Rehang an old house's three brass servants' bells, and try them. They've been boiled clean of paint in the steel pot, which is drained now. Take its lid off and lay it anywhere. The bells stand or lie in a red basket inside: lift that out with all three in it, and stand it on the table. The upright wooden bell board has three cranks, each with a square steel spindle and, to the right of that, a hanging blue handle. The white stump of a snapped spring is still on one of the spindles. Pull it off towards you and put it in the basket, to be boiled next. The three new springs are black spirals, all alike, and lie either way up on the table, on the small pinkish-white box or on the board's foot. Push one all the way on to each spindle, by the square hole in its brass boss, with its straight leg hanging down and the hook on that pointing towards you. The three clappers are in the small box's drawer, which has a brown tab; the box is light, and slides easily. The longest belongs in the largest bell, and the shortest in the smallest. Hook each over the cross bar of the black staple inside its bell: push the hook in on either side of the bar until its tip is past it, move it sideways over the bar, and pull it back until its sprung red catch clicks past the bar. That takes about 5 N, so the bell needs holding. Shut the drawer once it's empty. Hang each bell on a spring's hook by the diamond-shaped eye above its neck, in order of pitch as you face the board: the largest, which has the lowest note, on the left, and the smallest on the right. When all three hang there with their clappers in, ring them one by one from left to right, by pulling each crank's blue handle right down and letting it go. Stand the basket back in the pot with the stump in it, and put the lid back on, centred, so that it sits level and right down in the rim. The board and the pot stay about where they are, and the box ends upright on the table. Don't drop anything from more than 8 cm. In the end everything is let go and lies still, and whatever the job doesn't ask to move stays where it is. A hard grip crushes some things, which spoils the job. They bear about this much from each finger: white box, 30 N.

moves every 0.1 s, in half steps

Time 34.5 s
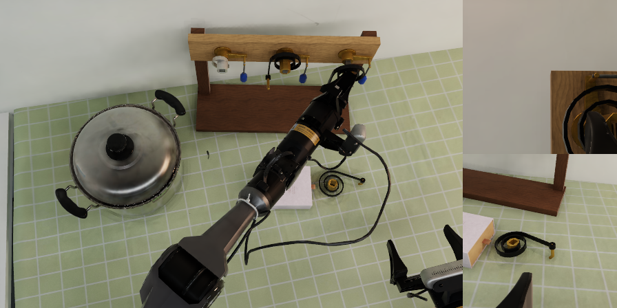C570 R586710286480535592597492524101 L555690357561501579500600499020

L492494501
L494498499
L496502499
L500504498
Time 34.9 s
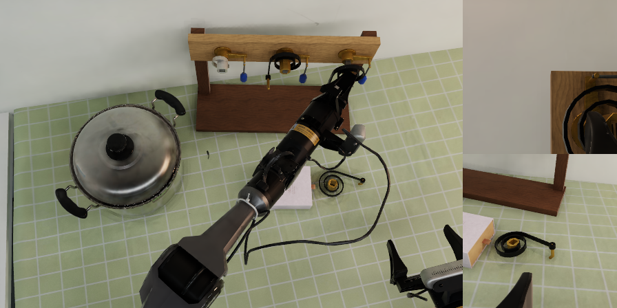C570 R586710286480535592597492524101 L555690357561501579500600499020

L507504497
L507502497
L500498502
L495494505
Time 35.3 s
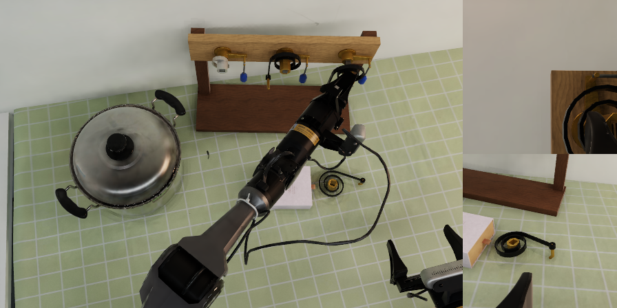C570 R586710286480535592597492524101 L555690357561501579500600499020

L497494504
L500494502
L500496502
hold
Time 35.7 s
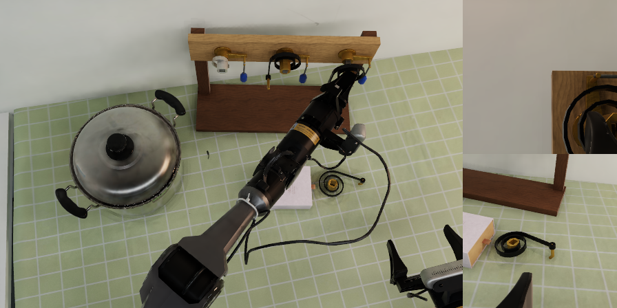C570 R586710286480535592597492524101 L556690357561501579500600499020

L500496500
L500496500
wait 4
L498500514
L500500526
L499502534
L497502534
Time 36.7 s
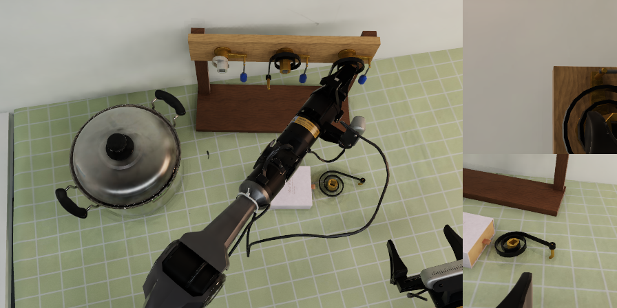C570 R586710286480535592597492524101 L556690361561500579500600499020

L499502522
L499502510
L499502504
L497502504
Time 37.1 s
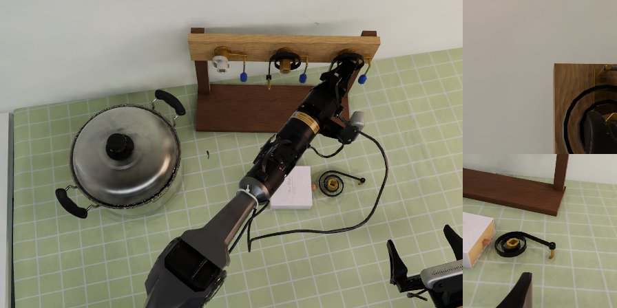C570 R586710286480535592597492524101 L556690363561501579500600499020

L497502504
L497502504
L497502504500500500522
L497502504502500500522
L497502504500500500517
L500510502
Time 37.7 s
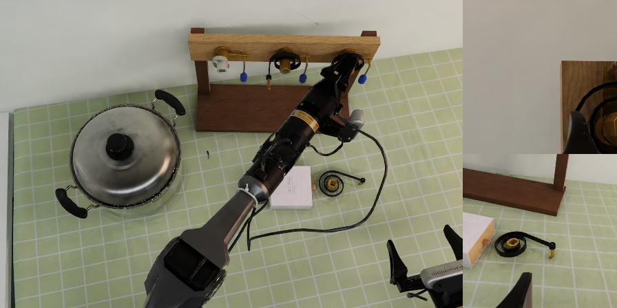C570 R586710286480535592597492524101 L555688363561500579500600500041

L502512500
L500510500
L500510500
L501508492
L502506486
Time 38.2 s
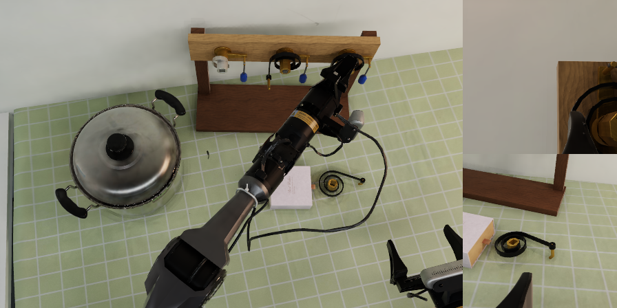C570 R586710286480535592597492524101 L555690363561500579500600500041

L501506482
L497496481
L497484481
L499480480
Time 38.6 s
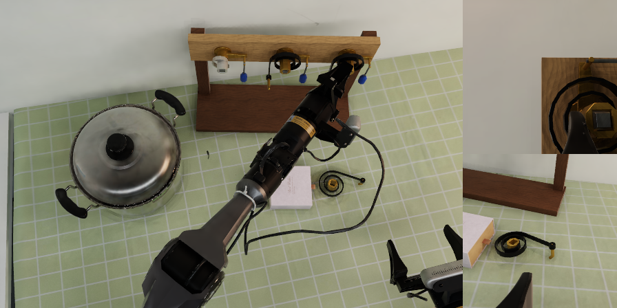C570 R586710286480535592597492524101 L554692362561502579499600498041

L499482478
L500484476
L500486470
L501486468
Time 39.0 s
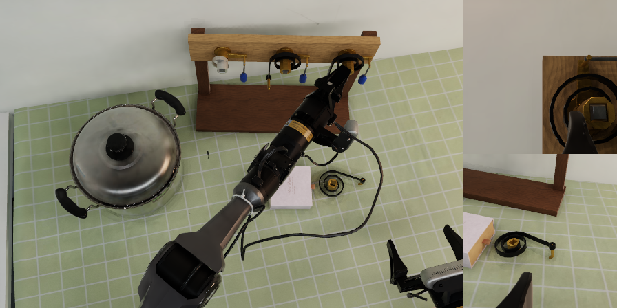C570 R586710286480535592597492524101 L553692359561502580499600498041

L502486472
L502484476
L500484476
L500486474
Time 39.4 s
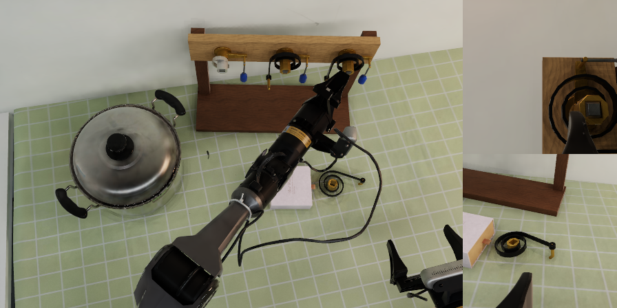C570 R586710286480535592597492524101 L552692356561502579499600498041

L500486474
L500486474
L503486480
L504484486
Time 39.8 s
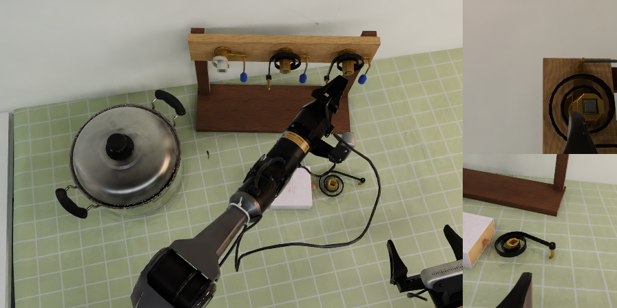C570 R586710286480535592597492524101 L551692354561502579499600499041

L506486489
L506486489
L506486489
L506486489
L503488492
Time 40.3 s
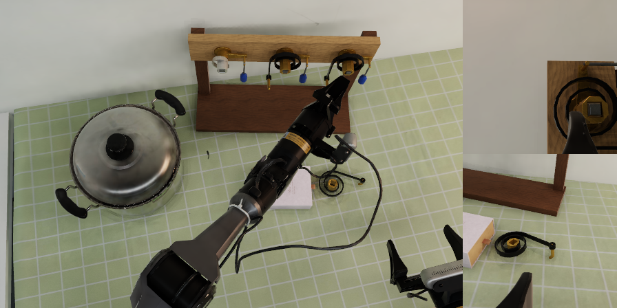C570 R586710286480535592597492524101 L552690353561501579500600499041

L503494496
hold
hold
hold
L478502499492496497500
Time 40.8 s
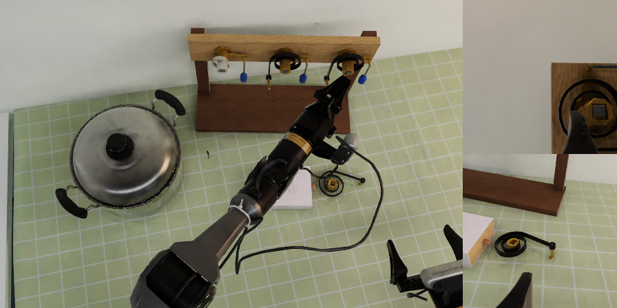C570 R586710286480535592597492524101 L552690352561501579500600499041

L456502498483492493500
L430500496474488486500
L414498493466486481500
L427502499472488484500
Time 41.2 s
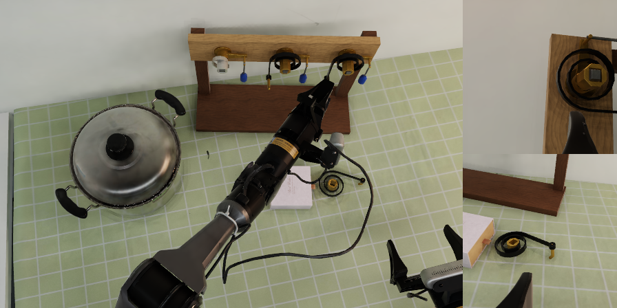C570 R586710286480535592597492524101 L542689350557506582507599487041

L427504499472486484517
L422508497468484483517
L434510496472488486508
L428508495470486483500
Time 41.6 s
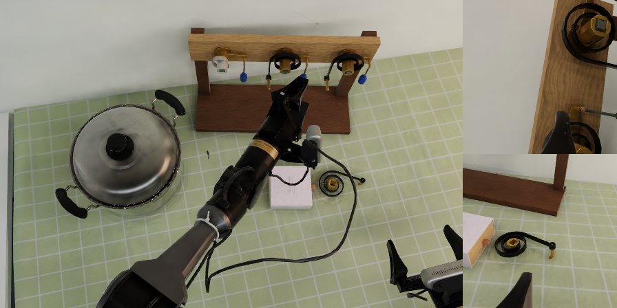C570 R586710286480535592597492524101 L532688349551514585517595475058

L420508492468484483500
L434510494472488486500
L430508492470486483500
L423510489468484483500
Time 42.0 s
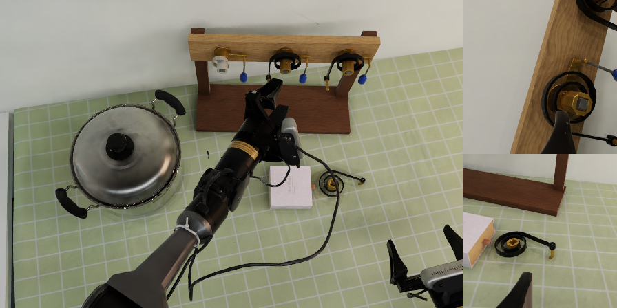C570 R586710286480535592597492524101 L521688347546522586527589463058

L437510489473486488500
L431510488472486486500
L423512485468484483500
L435512486472486486500
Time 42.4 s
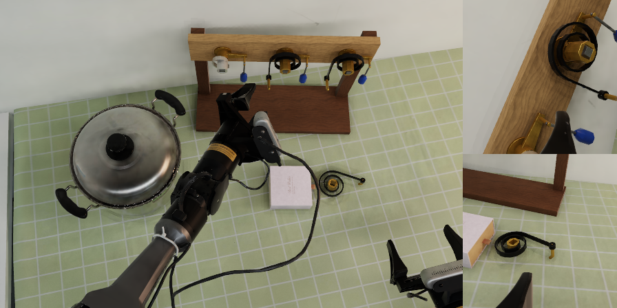C570 R586710286480535592597492524101 L509688344541531586538580453058

L431512486471484488500
L424512481468482485500
L438512485471486488500
L434512484472482486500
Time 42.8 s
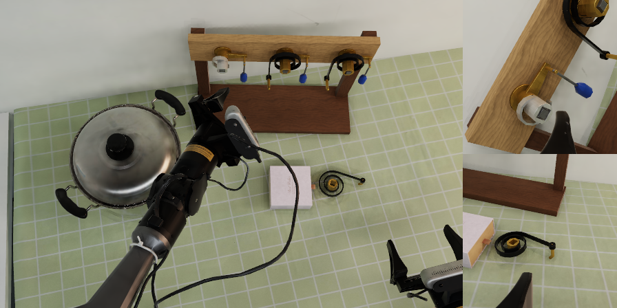C570 R586710286480535592597492524101 L499687341536540584547570447058

L426512479468480483500
L440512483474484486500
L434512480472482486500
L427512477468480483500
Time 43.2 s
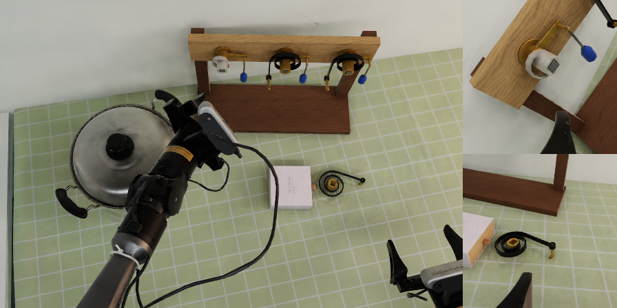C570 R586710286480535592597492524101 L489687338531548582558559443058

L440512481474482486500
L436510478472482486500
L429510473468478483500
L444510480475484488500
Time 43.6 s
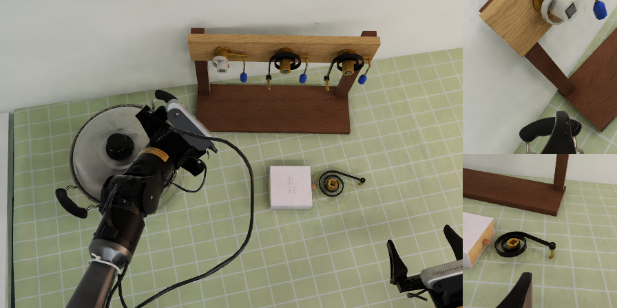C570 R586710286480535592597492524101 L478689334527558577568545442058

L441504477474480486500
L431502476472478484500
L444500480478482487500
L439500477476480484500
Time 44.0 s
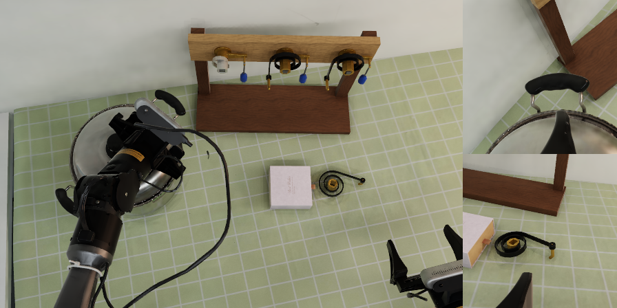C570 R586710286480535592597492524101 L469689331523566572577533445058

L431502472472478484500
L447502478476482486500
L443502475474480486500
L441504473474478484500
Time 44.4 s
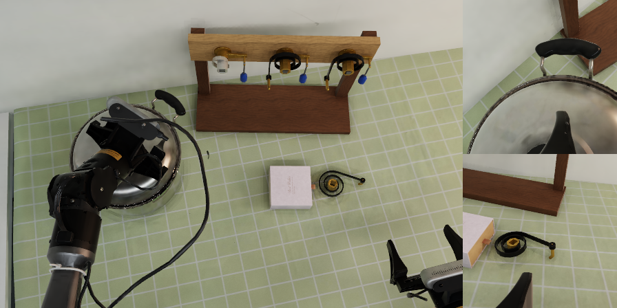C570 R586710286480535592597492524101 L460689327521573565584520450058

L447504476476482486500
L453504477480484487500
L459502480481486489500
L460504482481486489500
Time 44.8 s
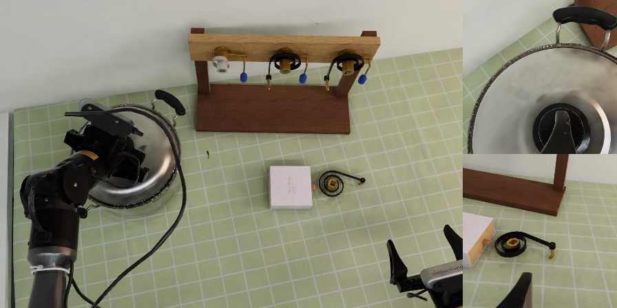C570 R586710286480535592597492524101 L452689323520578559589510456058

L464502485483488491500
L471506488485490492500
L477510491487490492500
L479512491487492494500
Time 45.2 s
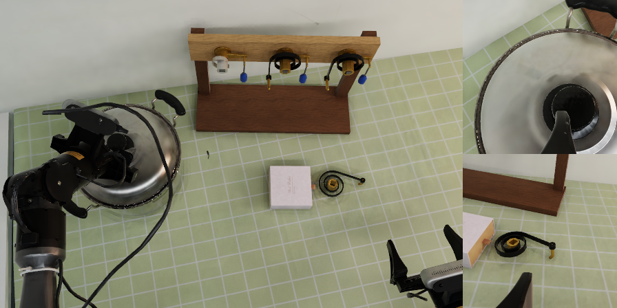C570 R586710286480535592597492524101 L448688321519580556592505461058

L479510493487492494500
L479510493487492494500
L479510493489492494500
L482512495491494495500
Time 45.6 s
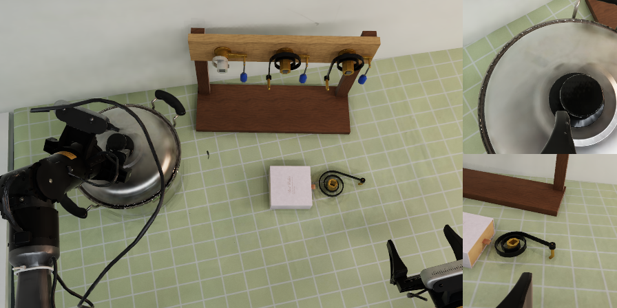C570 R586710286480535592597492524101 L445688320519582554593502464058

L488510498492496497500
L494510499494498497500
L496510499494498497500
L494510499494498497500
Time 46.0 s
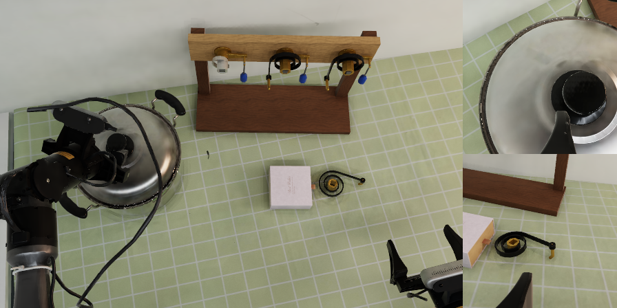C570 R586710286480535592597492524101 L445688320519582553593501464058

L494510499494498497500
L496508499
L498504500
hold
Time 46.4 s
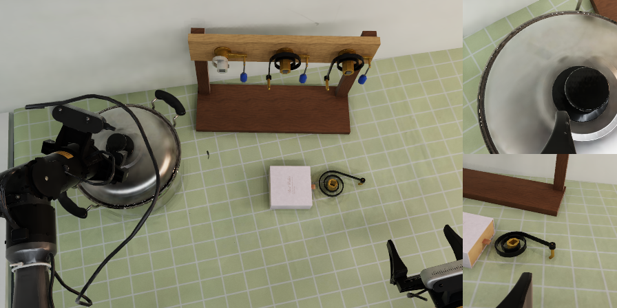C570 R586710286480535592597492524101 L444689319520583552594500465058

hold
hold
L502514512
L505528521
L506540531
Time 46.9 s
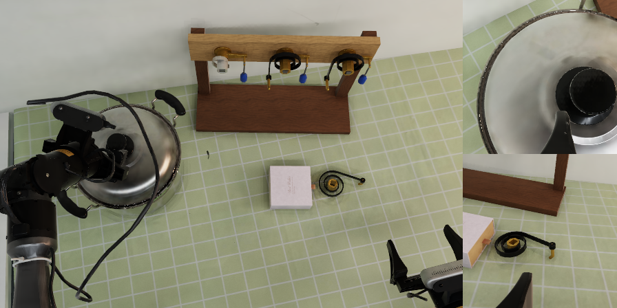C570 R586710286480535592597492524101 L444692321520584551594499466058

L507544537
L511544532
L512542528
L513536522
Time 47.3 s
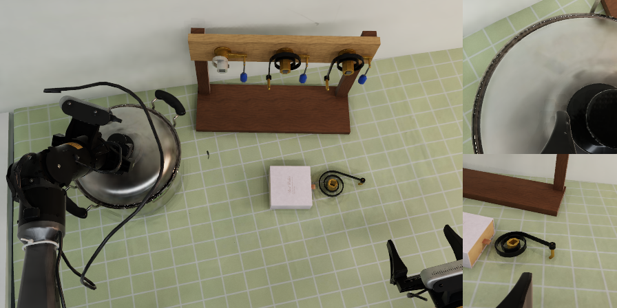C570 R586710286480535592597492524101 L445698326520584551594498467058

L512530518
L508520511
L507512505
L506506501502504502460
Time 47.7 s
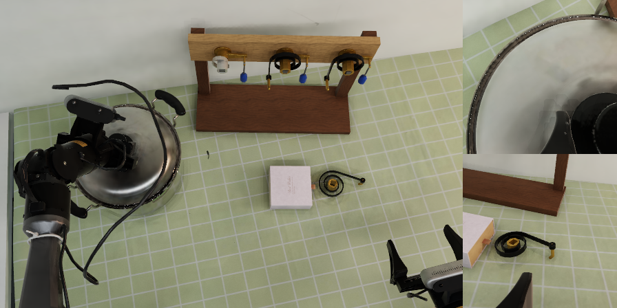C570 R586710286480535592597492524101 L445701328520583552594498467050

L506506501502506502460
L506506501502504502460
L504506499500504502465
L502506500500502502465
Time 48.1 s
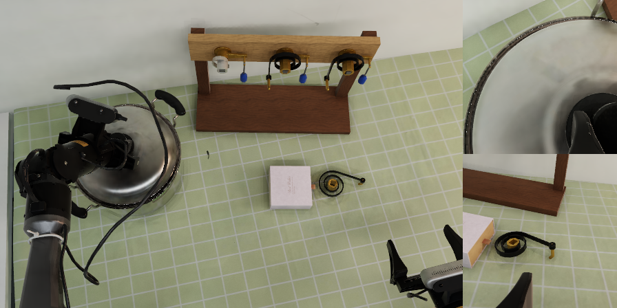C570 R586710286480535592597492524101 L446701328520583552594498466037

L502504500500502502465
L502482500
L502462500502502502490
L503444494
L503428492
L517426470
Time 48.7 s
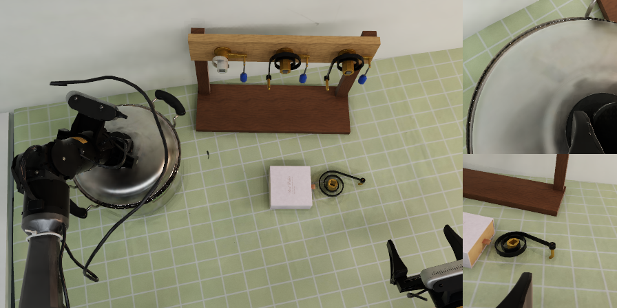C570 R586710286480535592597492524101 L447697327520585549593499464037

L526424447504498499490
L523438453
L523448443503496496490
L524454433503494496490
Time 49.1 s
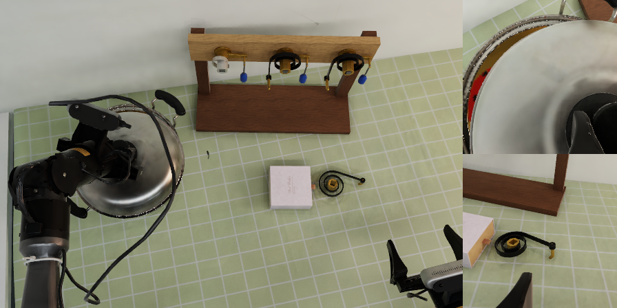C570 R586710286480535592597492524101 L451690319521584550593498464037

L528452421503494496490
L521456440503496496490
L517462438503496494490
L516466430503496494490
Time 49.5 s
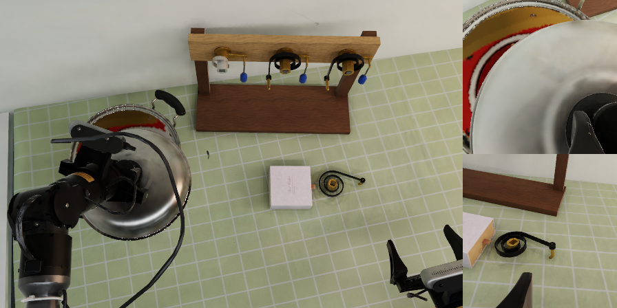C570 R586710286480535592597492524101 L454687308522584550593497465037

L520468416503496492490
L518468436503496492490
L514478435503496492490
L513484427503496492490
